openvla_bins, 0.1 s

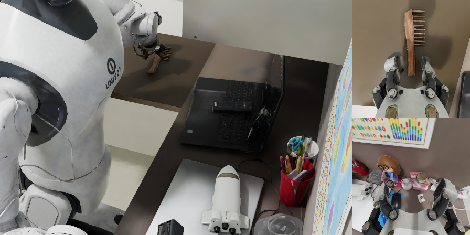R 50 297 725, 96 25 10, -9 63 -77, 120. L -85 -250 1736, 14 29 95, 97 14 -18, 48. Camera 967, 0 -77 -64

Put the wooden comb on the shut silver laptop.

128 128 128 128 128 128 255 128 128 130 128 128 128 101
